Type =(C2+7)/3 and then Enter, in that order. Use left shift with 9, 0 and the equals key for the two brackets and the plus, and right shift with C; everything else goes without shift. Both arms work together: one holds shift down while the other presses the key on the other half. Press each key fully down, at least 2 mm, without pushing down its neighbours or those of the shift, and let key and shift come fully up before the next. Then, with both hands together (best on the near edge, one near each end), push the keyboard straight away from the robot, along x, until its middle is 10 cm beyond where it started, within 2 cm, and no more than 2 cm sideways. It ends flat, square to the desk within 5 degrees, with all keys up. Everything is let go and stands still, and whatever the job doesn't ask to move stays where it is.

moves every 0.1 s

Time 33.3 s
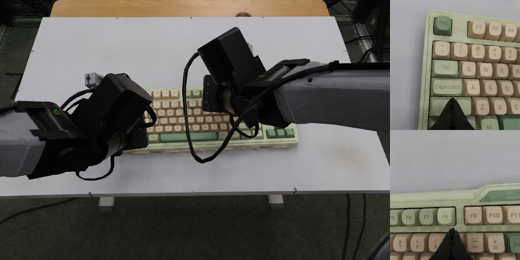C560 R516628343488578562599513502000 L471630324511578562598483504000

R493491501502496505500
R494491502502496504500
R494491502502497504500
R494494501501497504500
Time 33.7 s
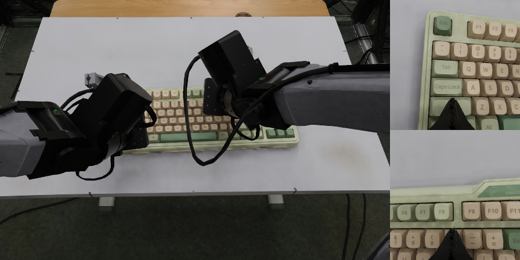C560 R517630342488579561599513503000 L471630324511578562598483504000

R495496500500497503500
R495497501500497503500
R495496501500497503500
R495496501500497503500
R495496501500497503500
R495496501500497503500
R495496501500497503500
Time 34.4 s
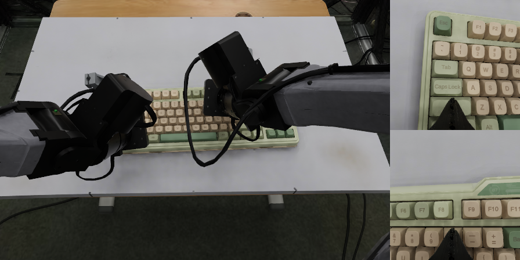C560 R517630342488579560599513503000 L471630324511578562598483504000

R495496501500497503500
R496495502501498503500
R498495503
R498495503
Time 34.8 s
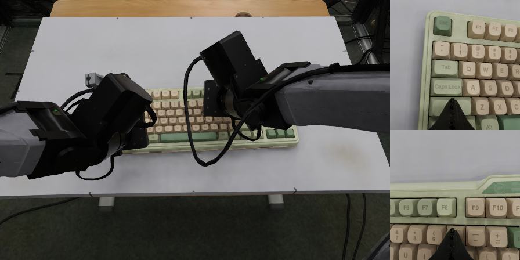C560 R516630341486580559599514505000 L471630324511578562598483504000

R498494503
R498494503
R499495502
R499495502
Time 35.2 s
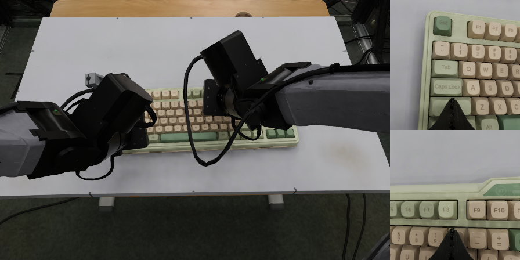C560 R516630342485579559599515506000 L471630324511578562598483504000

R500496501
R500496501
R500497501
hold
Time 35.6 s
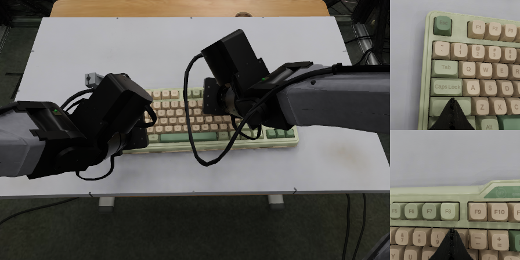C560 R516629342484578560599516506000 L471630324511578562598483504000

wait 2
L499505500499500501500
R501500501 L498509500498500502500
L497513499497500503500
L497517497496501504500
L497521496495501505500
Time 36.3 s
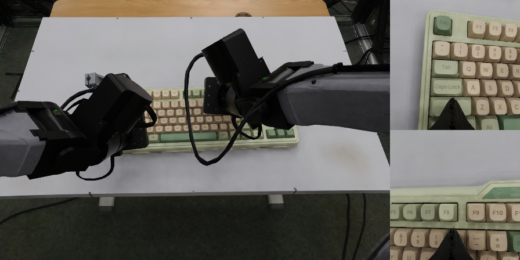C560 R516629342484578560599516505000 L471631324511578562598483505000

L495526494493501507500
L495523494494501507500
L495519494494501506500
R500505499498500499500 L495515494495501505500
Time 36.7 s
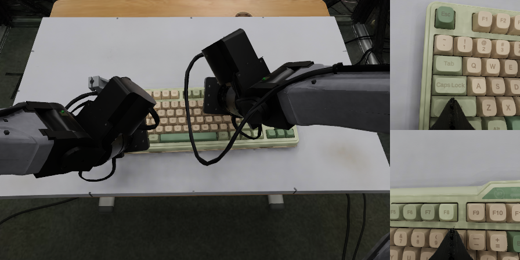C560 R516629342484578560599515505000 L471633324509579560599485505000

R501510498497500498500 L494515494495501505500
R501514498496500497500 L494516493495501505500
R502519497495500496500 L494516493495501505500
R503524496494500495500 L494516493495501505500
R504529495493500494500 L494516493495501505500
R504526494493500494500 L494515493495501505500
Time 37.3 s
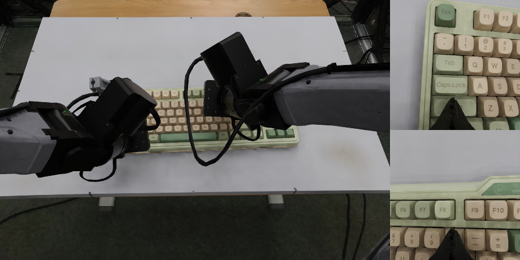C560 R516632342486580558599514505000 L471634324508580560599486505000

R504520495494500495500 L495512494496501504500
R501502498498500498500 L495512494496501504500
R499486500501500501500 L495512493496501503500
R497474502504500503500 L495511492496501503500
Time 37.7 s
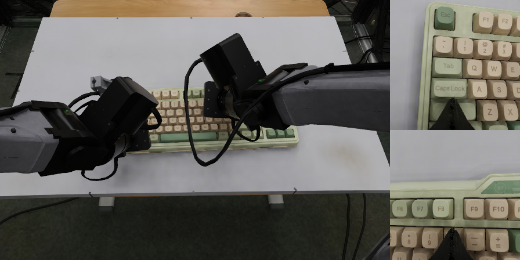C560 R516631342486580559599514505000 L471634325508579561599486505000

R499470496505500504500 L499496495499501499500
R502471489505500505500 L502481498502501496500
R504481484503500503500 L504472500504501494500
R508497480500501501500 L510462508505501493500
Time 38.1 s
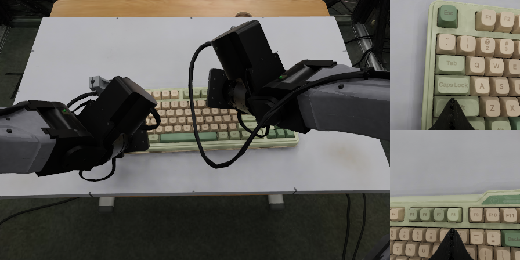C560 R517620341480573565598520507000 L470633324508580560599487505000

R508506480499501500500 L517454518507501492500
R506510479 L526459530508501491500
R504506481500501501500 L529467538508501492500
R502502487 L524480533506500494500
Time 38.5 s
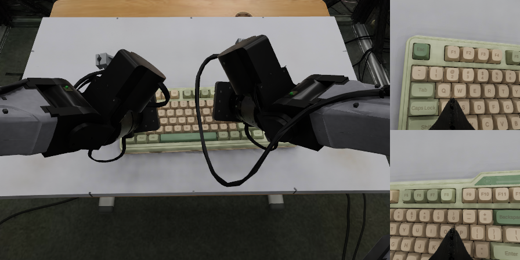C560 R519622335480574564598520508000 L477625331512577563598482504000

R502500489502502502500 L523487534505500495500
R502500491503502502500 L524485534506500493500
R501500490503502502500 L526481537507500492500
R501500494503503502500 L520480529508501492500
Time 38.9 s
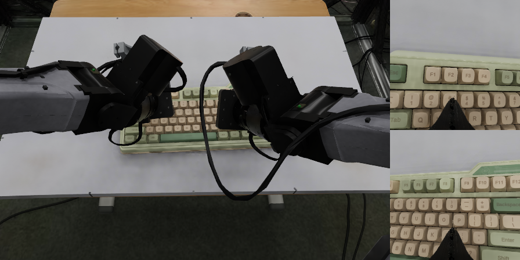C560 R520623332479574564597521508000 L482626338512577563598482504000

R502505495501503500500 L512486518505501495500
R504511495499503498500 L506490510504501496500
R505515494498503496500 L504494507502500497500
R505516494497503496500 L502495506502500498500
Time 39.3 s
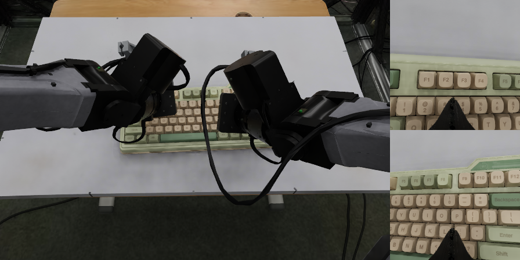C560 R520623331479574564597521508000 L483628339512577562598482504000

R505516494497503496500 L501496505501500498500
R506519493496502495500 L501497505501500499500
R507521492496502495500 L500498504
R507523492495502494500 L499499503500500499500
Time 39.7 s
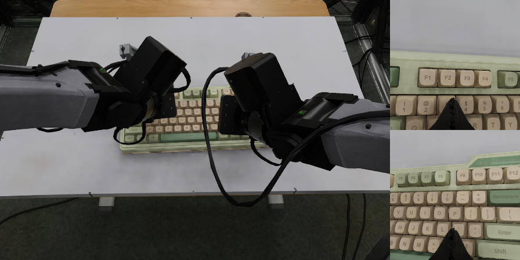C560 R521625330480575563598520508000 L483629339511578561599484504000

R507523492495502494500 L498498502500500499500
R506520493496502494500 L499497503
R506518493496502495500 L499496503
R505517494496502495500 L500496504
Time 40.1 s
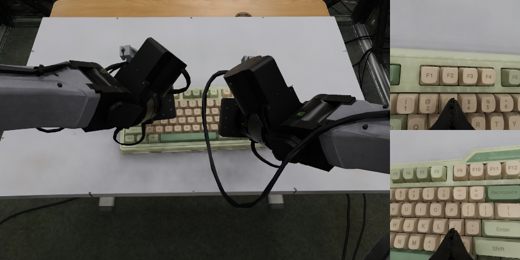C560 R521626330480576563598519507000 L483630339510579560599485504000

R505517494497502495500 L500495504
R505516494497502495500 L500494504
R505516494497502495500 L500494504
R504513495497502496500 L500494504
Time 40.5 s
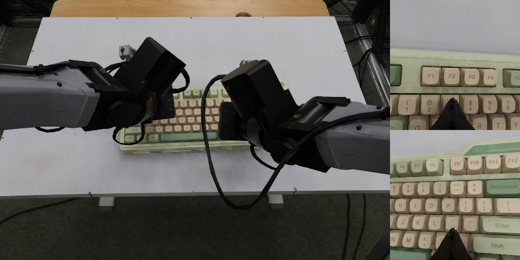C560 R522629329482577561598517507000 L482630339510579560599485504000

R503508497498502498500 L501494503
R503504498 L502494502
R502502499 L503494502
R502502498 L502494502
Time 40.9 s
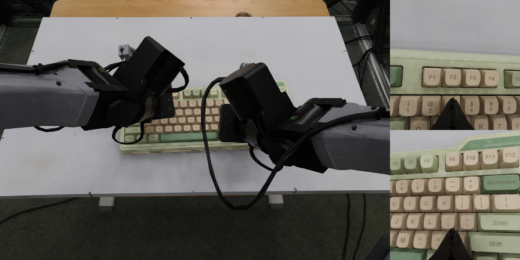C560 R522630329484578561599516505000 L482630339510579560599485504000

R501502499 L502494502
R501501499 L502494502
L502495502
L502495502
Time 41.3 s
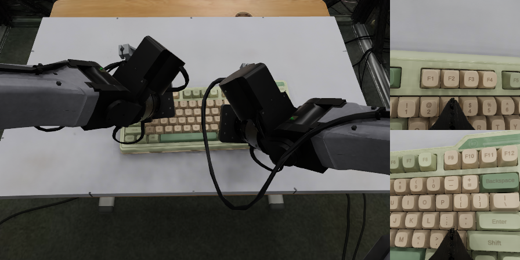C560 R523630328485578561599516505000 L482630339510579560599484504000

L501495501
L501496501
L500496500
L500498500
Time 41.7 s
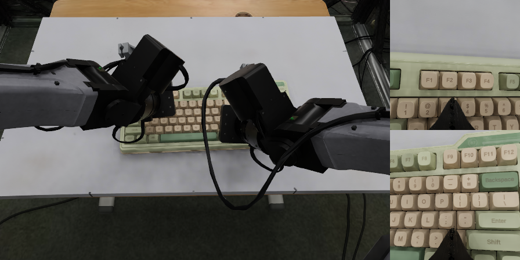C560 R523630328485578560599516505000 L482629340511578561598483504000

hold
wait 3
R499504499499500499500 L499501500
R499509497498500498500 L498501501
R500513497497500497500 L498501501
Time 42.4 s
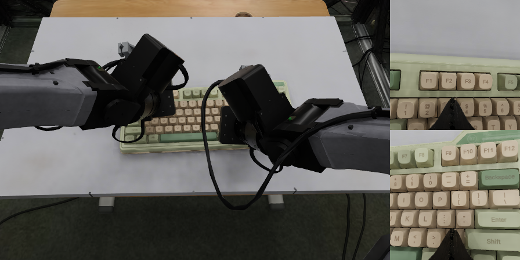C560 R523632328486579559599514505000 L482629340511578561598483504000

R500513496497500497500
R502513496497500496500
R503514495496500496500
R503513495496500496500
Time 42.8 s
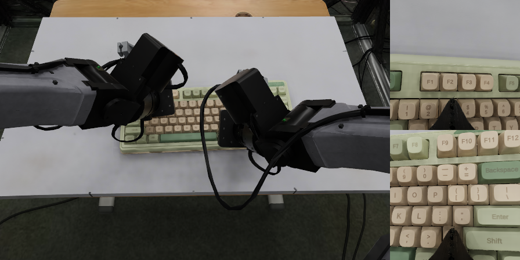C560 R523634328487580558599512504000 L482629340511578561598483504000

R504513494495500496500
R501498496499500500500
R498484499502500503500
R497475501504500505500
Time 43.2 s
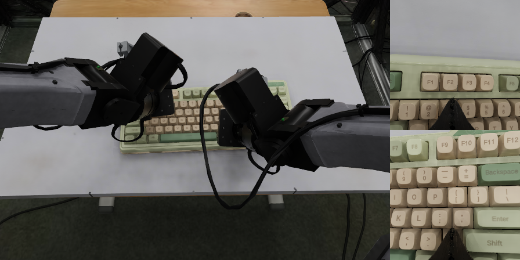C560 R523634328488580558599512504000 L482629340511578561598483504000

R502467508506500507500 L499506499499500502500
R506462516508499508500 L499511498498500503500
R507469517507499507500 L498516498497500503500
R506478516506498505500 L498521497496500504500
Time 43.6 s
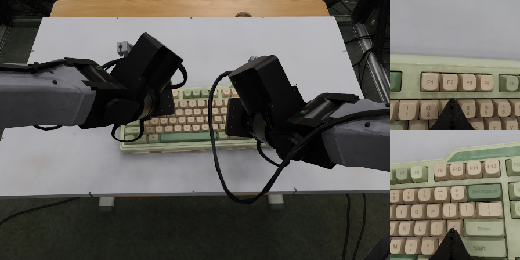C560 R526627331486577563599516503000 L482629340511578561598483504000

R501484512505497504500 L496526496495500505500
R499485511505496505500 L495532494494500507500
R499484513506497506500 L495529494494500507500
R500483514506497506500 L495524494495500506500
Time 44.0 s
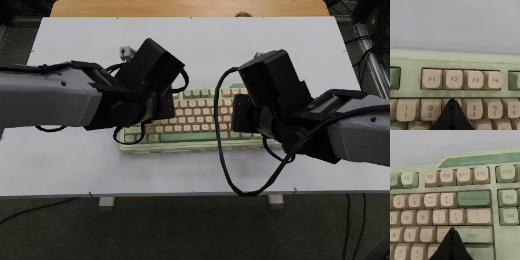C560 R529627333487577562599515503000 L482632340510580560599485504000

R498483514507497506500 L498504497498500502500
R497484513507497506500 L499490499501499500500
R496484511507497506500 L501481501503499498500
R496484510507497506500 L502475502504499497500
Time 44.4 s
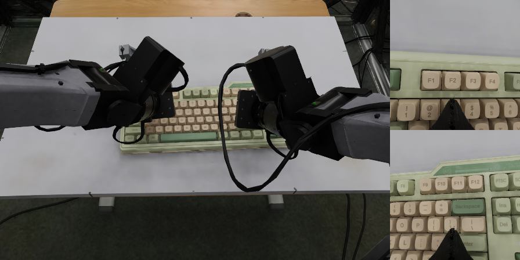C560 R530627334486576563599515503000 L482630340511579561599483504000

R497490506504497505500 L501476501503499498500
R497495503502497504500 L500482500
R498498501501497503500 L500488499500500500500
R498500500501497502500 L500490500
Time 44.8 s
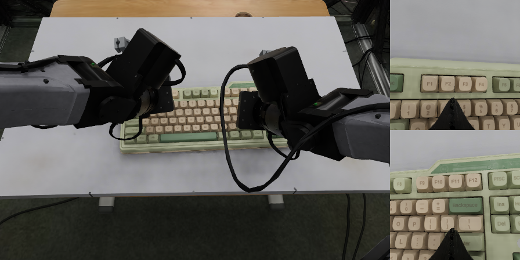C560 R531628334486577563599515504000 L482626340513577563598481503000

R499501500500498502500 L501489501
R499502500500498502500 L501488501
R499503500499498501500 L501487501501500500500
R500505499 L502486501
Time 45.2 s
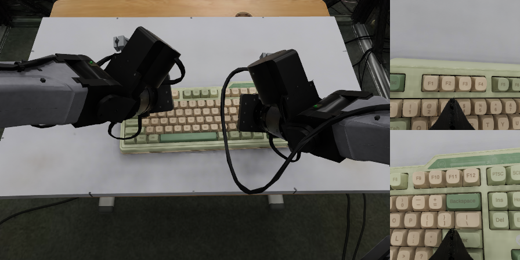C560 R531629333486577562599515504000 L482625340513577563598481503000

R500505499498498501500 L502487501
R499504499 L502490501
R498502500 L501492501
R498501500 L501492501
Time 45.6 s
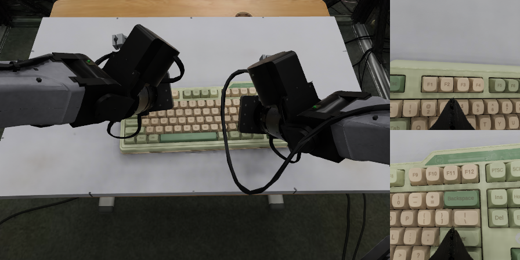C560 R532630333487578561599514504000 L482624340513576563598480503000

R498501500 L501492501
R498501500 L502492501
L501494501
L500497500
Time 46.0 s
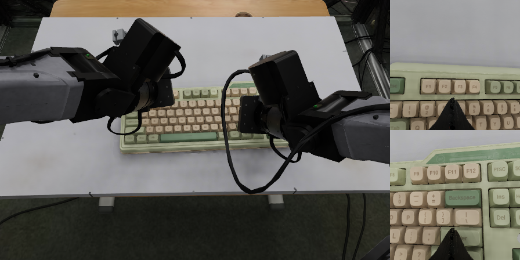C560 R532630333485579560599515505000 L483622341513576563598480503000

hold
hold
R500499502
R500498502
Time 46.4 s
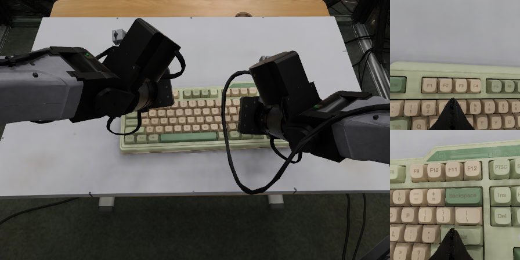C560 R532630332485579559599515505000 L482622340513577563598481503000

R499498502
R499498502
R499498502
R499498502
R499498502
R499498501
hold
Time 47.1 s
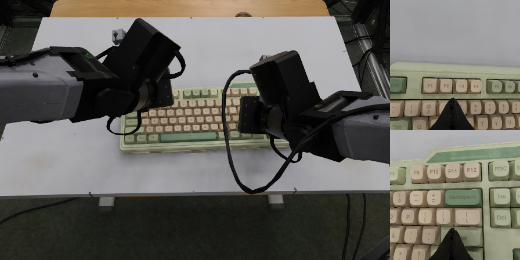C560 R531630333484579560599516505000 L482622340513576563598481503000

hold
R501503500500500499500 L500501495501504500500
R502508500498500498500 L500501490502508501500
R503512499497500497500 L499503486502512501500
R503514498496500497500 L498507483502514501500
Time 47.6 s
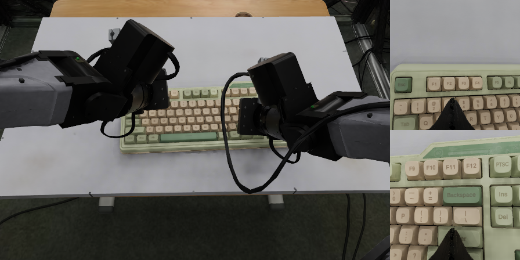C560 R532633333486580558599514505000 L481620339515575565599483497000

R504514497496500497500 L501510482501516501500
R504514496496500497500 L503510481501517500500
R505512495496500497500 L505508481501518500500
R506512492495500496500 L505507481501518499500
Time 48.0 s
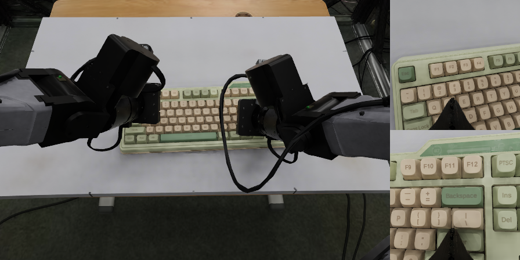C560 R531634333486580558599514505000 L479621334520574564598486485000

R504497495498500499500 L506507482501518499500
R502483498502500501500 L506508483501517499500
R501475500504500503500 L506508486501515499500
R501469501505500503500 L505508485501515499500
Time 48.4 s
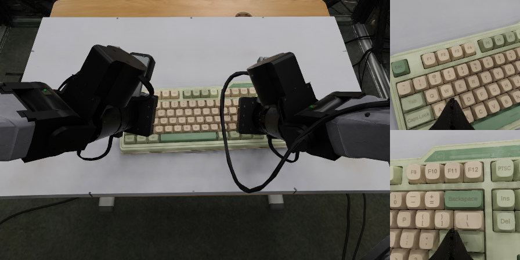C560 R531631334484578560599516506000 L480621329529573561594488469000

R501469500504500503500 L504508483501516499500
R505478493503493500500 L503508481501517499500
R508485487503485499500 L503507481501517499500
R510490482504478498500 L503507482501517499500
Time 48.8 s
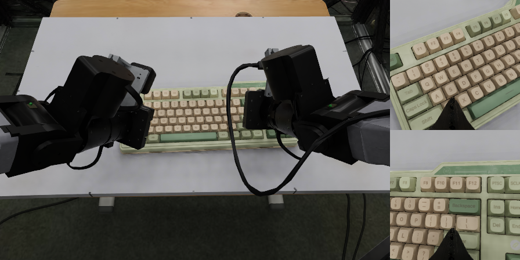C560 R533625333480575563598516512000 L479622325536573558590491456000

R511498476503474497500 L502508482501518499500
R507498476504472497500 L502508481501518499500
R503496477505470498500 L502508480501518499500
R501494477506469498500 L503508480501518499500
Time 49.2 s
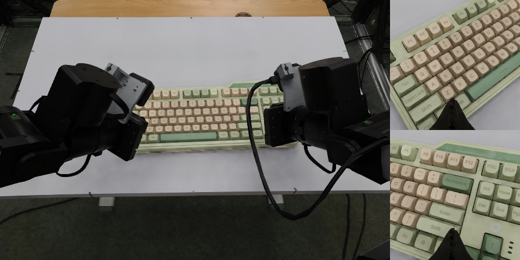C560 R538626327468574559593512534000 L478622320543572554582494444000

R501495476505468499500 L503508480501518498500
R502497473504468498500 L503508480501519499500
R502500470503468498500 L503508479501519499500
R501501467503467498500 L503507478501519499500
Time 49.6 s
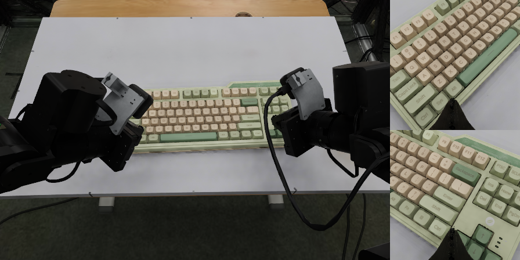C560 R541625323456572554582507557000 L477623316549572549573497432000

R501502465503466498500 L503508477501519499500
R502502465502466499500 L502509477500519499500
R501501463502466499500 L502510477500519499500
R500500463502466500500 L501510476500519499500
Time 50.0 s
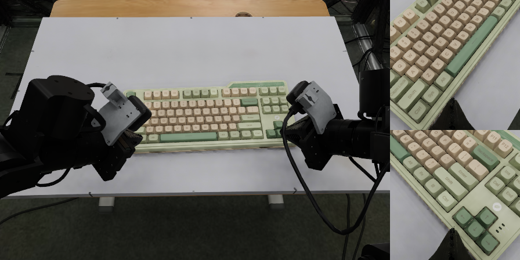C560 R545627316446572543563502577000 L477623312555571544562500421000

R499498464502466500500 L501511474499519500500
R496507475501474502500 L501522480498515499500
R492514483500482503500 L501533485497510499500
R491517488499489504500 L501538489496507499500
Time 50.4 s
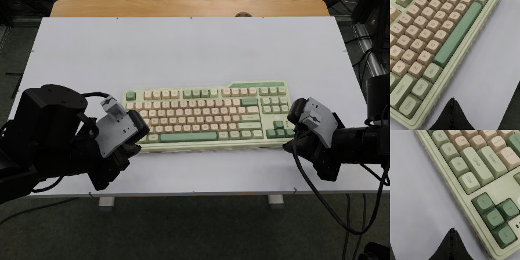C560 R546631311440573531545500589000 L476627308558571539553503415000

R492516493499494504500 L503534496496505498500
R493512499500496504500 L504524501498504496500
R493509503501497505500 L504519502499503496500
R493505502501497505500 L504516499498504496500
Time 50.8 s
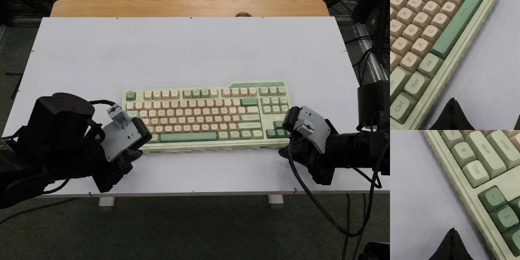C560 R545637312439574529543500590000 L476633310558572538552503415000

R492503501500497505500 L504515498497504496500
R493501502500498504500 L502515499497503496500
R493501502499498504500 L502515499497503497500
R493501503499498504500 L502514499497504497500
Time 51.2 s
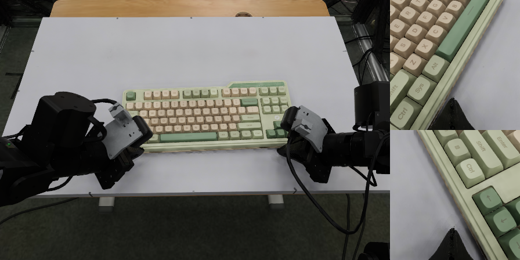C560 R545639313439573530543499590000 L476635312559571539552503415000

R493501503499498504500 L502514498496504497500
R493498502499498504500 L503511497496504497500
R493495501499498504500 L504509495497504497500
R493493500499498504500 L505506495497504496500
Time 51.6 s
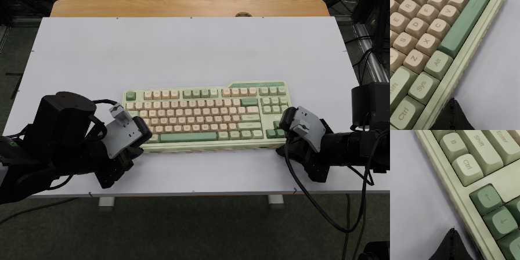C560 R545640314439573530543499590000 L476637313558572538552503415000

R494493500499499504500 L505506495497503496500
R494493500499499504500 L505506495497503496500
R494493500499499504500 L504507495497503497500
R494493500499498504500 L503506494497502497500
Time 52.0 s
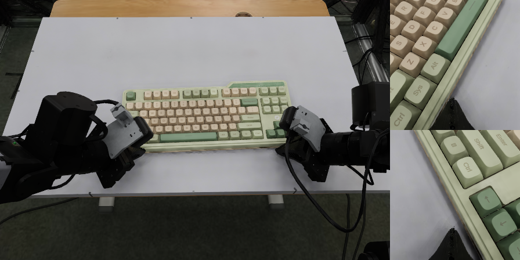C560 R545640314438573530543499590000 L477637313560571537551502414000

R495495499499499503500 L502504495498502498500
R497497498 L500504495
R498501495 L498505496
R499501495 L498505497
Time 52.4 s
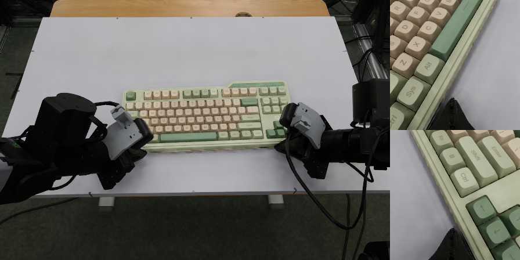C560 R544638315436571530542499591000 L477638312562570535549499413000

R499501496 L499502498
R499501497
R500501498
hold
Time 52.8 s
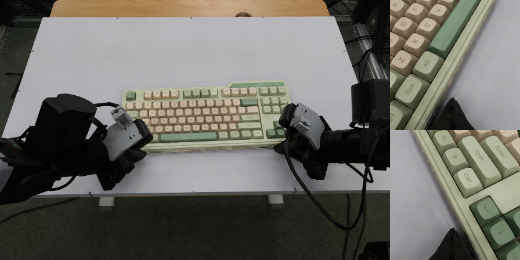C560 R544638315436571529542500591000 L477638312562570534549499413000

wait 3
R501501500 L499502501
R500504502 L499505502
R499506503 L499508503
R499509503 L500510504
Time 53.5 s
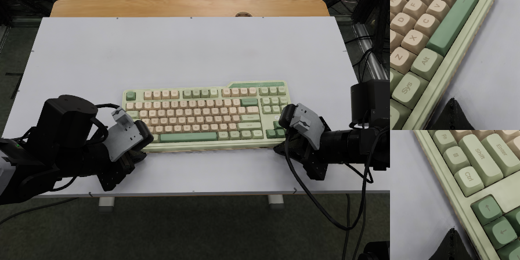C560 R544639314436571528542502591000 L477640311562571534549499413000

R499510503 L500509506
R499509505 L500506507
R500507509504499500500 L499508509501498500500
R499507513505499499500 L499509511501498501500
